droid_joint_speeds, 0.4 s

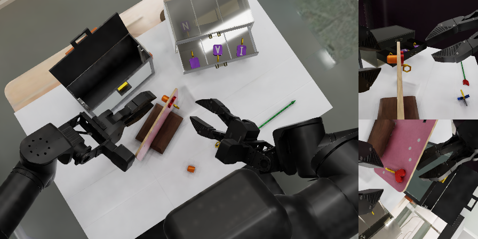R joints 21 -61 45 -140 -15 28 -38, 299 -137 150, 80 27 -53, 53 -73 42, 39. L joints -69 43 -104 -90 -26 -21 -2, 394 -42 146, 16 -85 -50, -22 46 -86, 30. Camera 145 22 1338, 14 -9 -99, -54 -84 0

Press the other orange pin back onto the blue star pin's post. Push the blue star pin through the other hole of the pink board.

[-0.02, -0.06, 0.35, 0.16, 0.83, 0.04, -0.15, 0.63, 0.00, 0.00, 0.00, 0.00, 0.00, 0.00, 0.00, 0.72]
